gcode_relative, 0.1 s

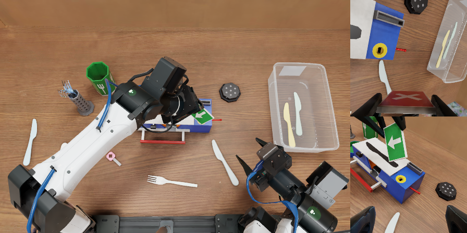R 195 -221 225, 76 52 -39, 62 -76 19, 66. L 314 -81 220, 18 -60 -78, 21 -75 62, 46. Camera 53 -32 861, 35 1 -94, -1 -100 -1

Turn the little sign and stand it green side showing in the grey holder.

T1 G91 G1 X1.0 Y-7.7 Z-1.4 A-0.2 B2.6 C-2.9 S66.4
T2 G91 G1 X6.7 Y-3.5 Z-1.8 A2.5 B-3.0 C-0.5 S40.2
